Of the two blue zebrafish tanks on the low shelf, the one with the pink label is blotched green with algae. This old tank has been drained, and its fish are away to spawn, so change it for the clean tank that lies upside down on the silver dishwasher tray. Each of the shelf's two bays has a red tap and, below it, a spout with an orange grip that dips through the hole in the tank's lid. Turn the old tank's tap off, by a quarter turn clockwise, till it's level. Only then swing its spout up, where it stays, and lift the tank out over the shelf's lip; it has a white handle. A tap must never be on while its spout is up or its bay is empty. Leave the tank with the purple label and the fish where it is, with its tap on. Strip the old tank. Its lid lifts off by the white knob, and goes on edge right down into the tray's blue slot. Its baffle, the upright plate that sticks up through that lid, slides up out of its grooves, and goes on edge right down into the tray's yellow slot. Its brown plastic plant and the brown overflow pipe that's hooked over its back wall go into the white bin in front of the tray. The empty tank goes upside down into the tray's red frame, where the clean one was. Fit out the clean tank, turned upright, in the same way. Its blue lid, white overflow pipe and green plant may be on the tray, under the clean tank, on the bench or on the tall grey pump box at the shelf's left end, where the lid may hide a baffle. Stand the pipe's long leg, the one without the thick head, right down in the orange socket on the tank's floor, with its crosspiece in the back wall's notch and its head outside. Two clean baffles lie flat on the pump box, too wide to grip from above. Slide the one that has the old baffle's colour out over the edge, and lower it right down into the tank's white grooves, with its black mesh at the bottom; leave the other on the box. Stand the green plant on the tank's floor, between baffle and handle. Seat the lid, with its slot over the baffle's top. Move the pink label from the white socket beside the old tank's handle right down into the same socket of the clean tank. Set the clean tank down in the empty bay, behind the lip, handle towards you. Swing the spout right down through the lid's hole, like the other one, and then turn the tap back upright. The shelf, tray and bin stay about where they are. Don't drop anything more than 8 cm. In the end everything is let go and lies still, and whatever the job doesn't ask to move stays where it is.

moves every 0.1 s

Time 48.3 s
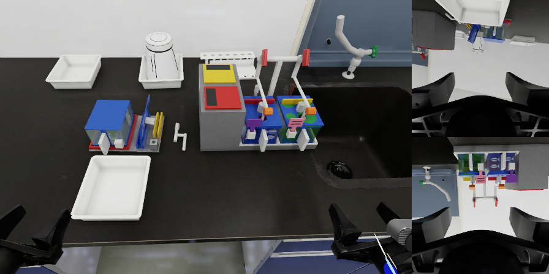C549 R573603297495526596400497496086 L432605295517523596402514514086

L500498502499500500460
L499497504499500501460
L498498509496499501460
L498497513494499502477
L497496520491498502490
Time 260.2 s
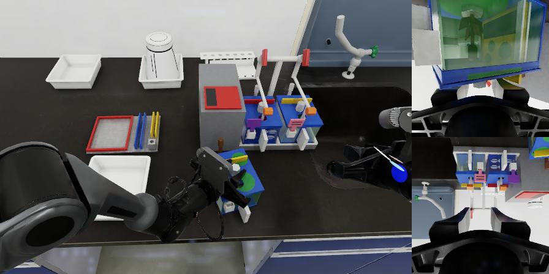C549 R571585315496555583400501494030 L524627333568524570428500570038

L499503500
L499502500
L499502500
hold
L500501500499500500463
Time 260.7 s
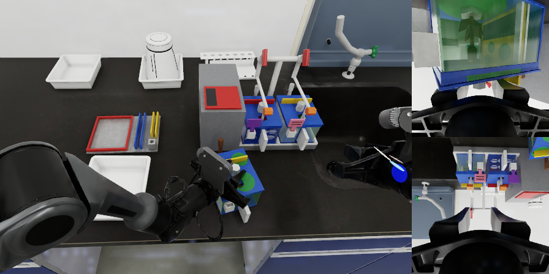C549 R571585315496555583400501494030 L524627333568524569429500570030

L500501500499500500463
L500501500499500500477
L499500500499500500481
L500500500500500500481
L500501500500500500481
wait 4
L501490500
L502480500502500499490
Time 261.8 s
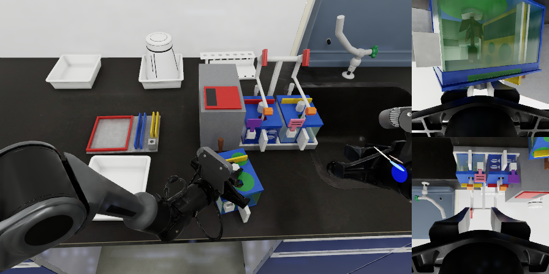C549 R571585315496555583400501494030 L524627333568525569429500570020

L503471500
L504463500503501498490
L504460501503500498490
L504460502502500497490
L493466506501500502490
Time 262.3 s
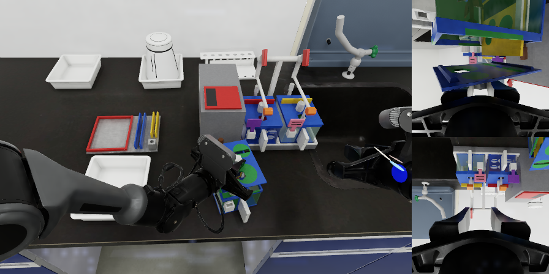C549 R571585315496555583400501494030 L524617333568526568430499571020

L482470509499500507490
L469476514496500513490
L461481517494500518490
L456488518492500522490
L454493517491501524490
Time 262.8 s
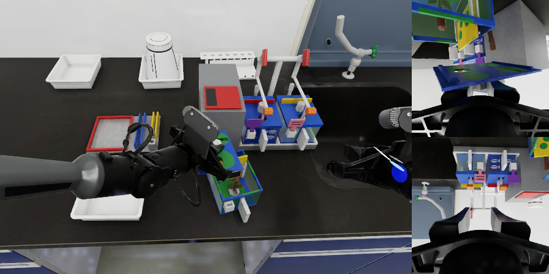C549 R571585315496555583400501494030 L509611339560547565431490571020

L452498519490501526490
L450502520489501527490
L447507528490502532490
L444511534490503536490
L439512543492505541490
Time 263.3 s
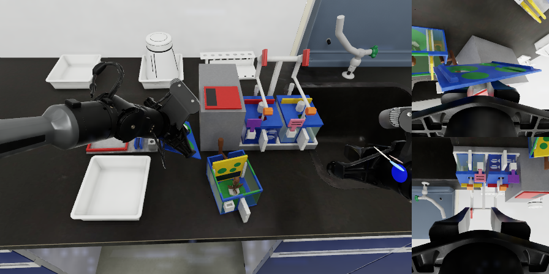C549 R571585315496555583400501494030 L488611352535575556441471576020

L435514548492506545490
L434512550492507546490
L434510550492507546490
L436510547493507545490
L438511545493506544490
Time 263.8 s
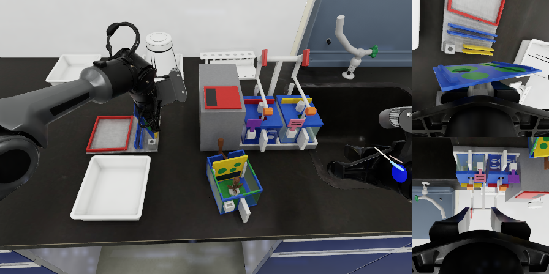C549 R571585315496555583400501494030 L464617375492586550476450583020

L448516534494504536490
L458518524495502528490
L473519510496500517490
L485517502498499510490
L491506495498498506490
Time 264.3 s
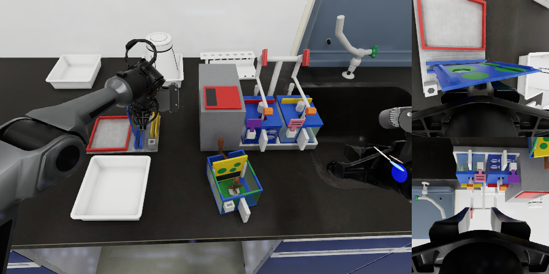C549 R571585315496555583400501494030 L455628385473584548495449586020

L494497492499497504490
L493493491499497504490
L493492492499497504490
L493491493499497504490
L493490493499497503490
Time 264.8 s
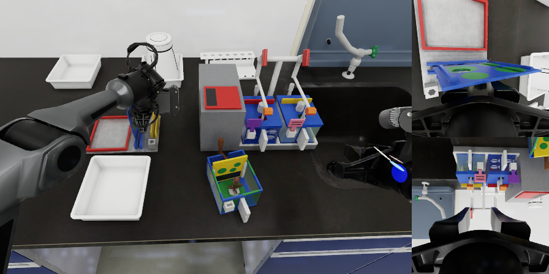C549 R571585315496555583400501494030 L454629385472584547495450586020

L494490493499497503490
L494491494499497503490
L495492495500498502490
L497495497
L498498499
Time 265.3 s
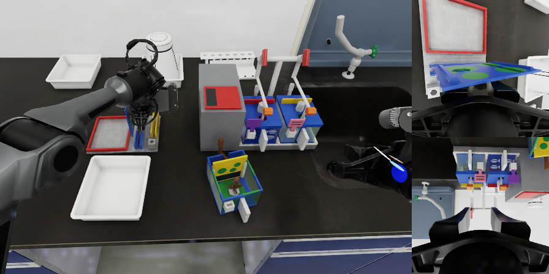C549 R571585315496555583400501494030 L453626384470583547494449586020

hold
L500503499
L500502499
L500502499
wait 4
L504510500499501499490
L508520501498502498490
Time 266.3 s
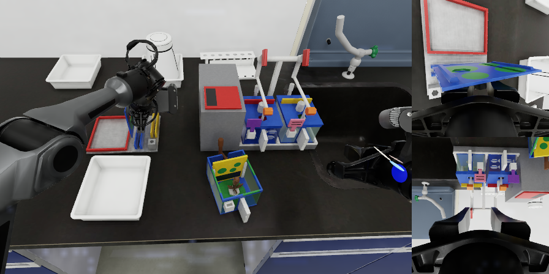C549 R571585315496555583400501494030 L453626383469583546494450586020

L511524501498503497490
L513526502498503496490
L510521502499502497490
L506515502
L502504502
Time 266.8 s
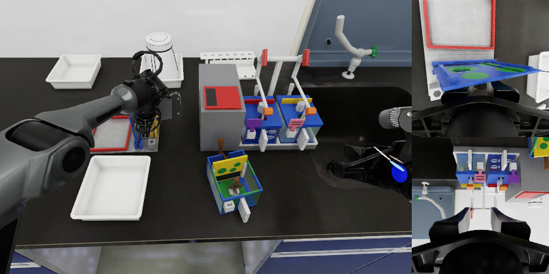C549 R571585315496555583400501494030 L455634383472585545496452588020

L500496502501500499490
L500495502
L500495502
L500496502
L500496502
L500495502
L500495502
L500496502
L500497502
L500497502
